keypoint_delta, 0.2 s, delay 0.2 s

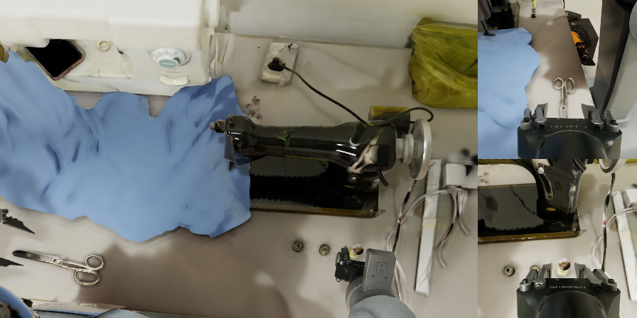R 219 1143 211, 8 84 54, 99 0 -14, 39. L -386 1104 208, 69 71 -17, -23 0 -97, 59. Camera 1190, 0 95 32, 100 0 0

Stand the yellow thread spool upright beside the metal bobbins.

R497457479496500500505500499 L500500500499500495501500504
